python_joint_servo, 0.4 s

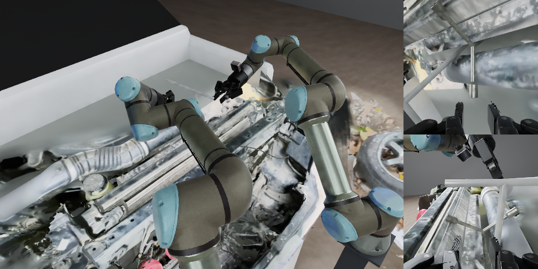R joints 62 -37 32 -21 -34 27, 728 -289 252, -6 97 -24, 100 4 -7, 34. L joints 66 -52 58 -133 -122 -16, 791 -50 291, 25 -68 -68, 40 72 -57, 31. Camera -18 610 993, 53 -57 -63, -73 -69 0
right.servo_j([1.080, -0.649, 0.557, -0.361, -0.601, 0.470])
right.gripper.move(0.034)
left.servo_j([1.157, -0.908, 1.004, -2.315, -2.131, -0.275])
left.gripper.move(0.031)

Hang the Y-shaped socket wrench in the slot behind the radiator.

left.servo_j([1.162, -0.922, 1.009, -2.304, -2.134, -0.270])
